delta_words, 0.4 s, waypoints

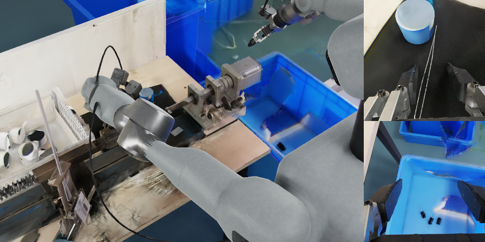R 265 924 1284, -38 84 39, 73 0 69, 74. L -142 1065 1070, 28 81 52, 88 0 -48, 39. Camera 1077, 0 72 69, 100 0 0

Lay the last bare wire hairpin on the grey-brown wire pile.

R away 1 tipaway 0 open 1 L down 7 near 1 tipaway 0 close 39
